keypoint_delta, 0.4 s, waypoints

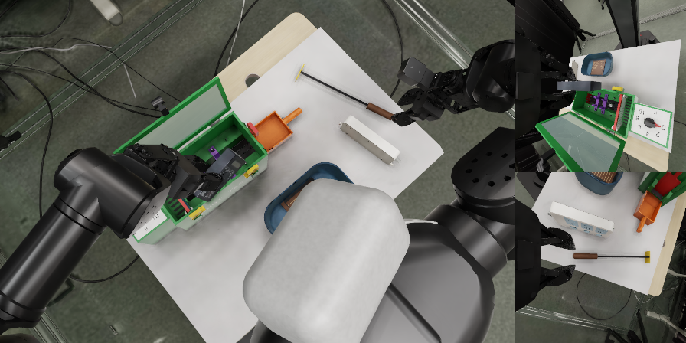R 372 1166 387, -28 95 14, 45 0 89, 37. L -91 922 173, 41 90 17, -71 20 68, 24. Camera 1222, 0 98 19, 100 0 0

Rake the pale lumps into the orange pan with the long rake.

R500500500498500496502499504 L483529415559474493543461527
